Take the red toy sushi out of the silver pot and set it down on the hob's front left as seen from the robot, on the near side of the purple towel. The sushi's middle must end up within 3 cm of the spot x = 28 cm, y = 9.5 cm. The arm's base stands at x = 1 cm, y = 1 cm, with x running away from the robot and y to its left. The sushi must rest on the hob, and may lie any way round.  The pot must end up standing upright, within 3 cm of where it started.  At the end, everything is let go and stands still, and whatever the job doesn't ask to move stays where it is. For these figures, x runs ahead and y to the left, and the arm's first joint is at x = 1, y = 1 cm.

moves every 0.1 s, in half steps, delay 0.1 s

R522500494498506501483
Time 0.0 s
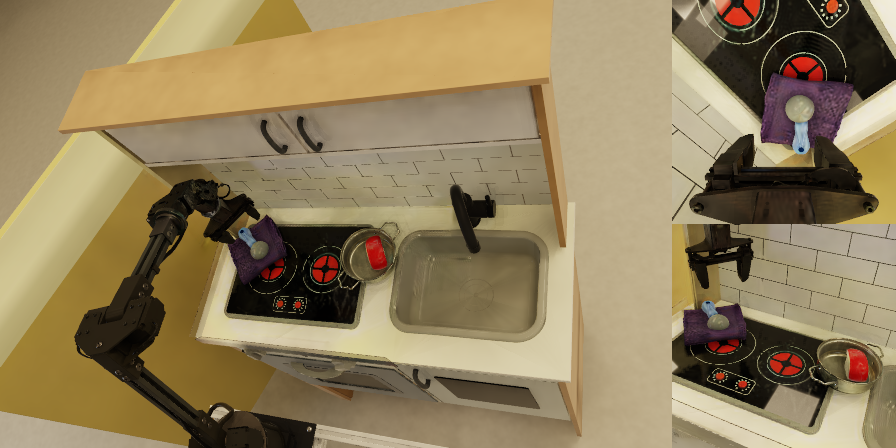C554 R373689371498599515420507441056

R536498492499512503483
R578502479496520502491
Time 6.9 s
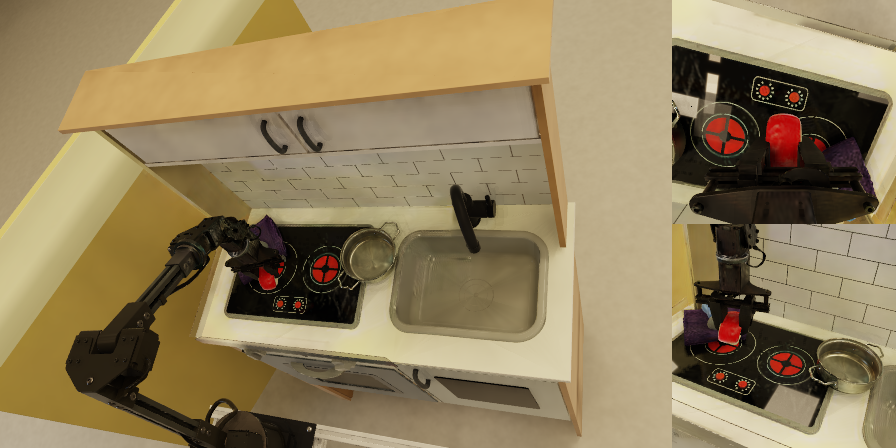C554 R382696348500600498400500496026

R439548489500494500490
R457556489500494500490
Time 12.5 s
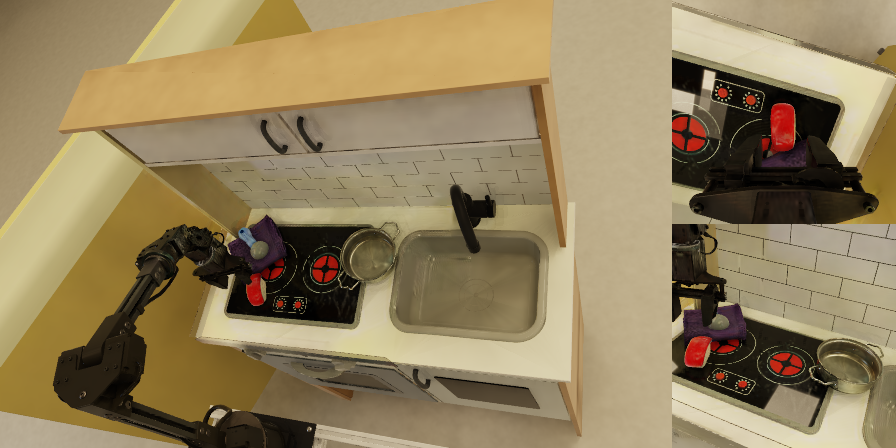C554 R370693346501600498400501493042

hold
hold
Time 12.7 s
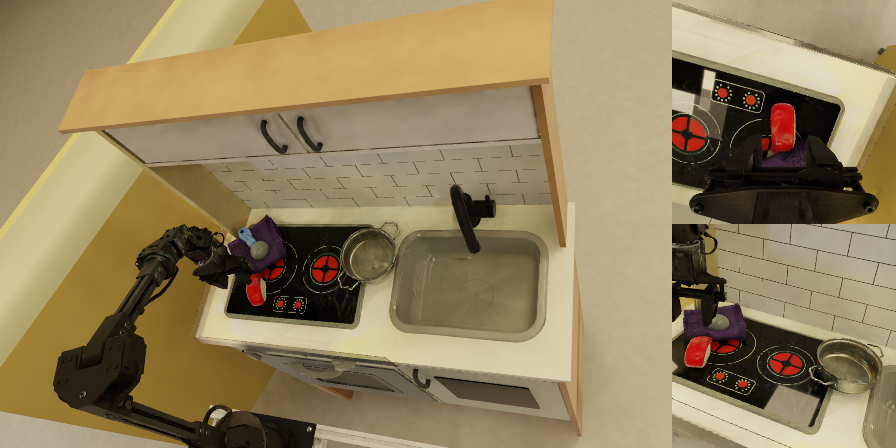C554 R370693346501600498400501493042

done
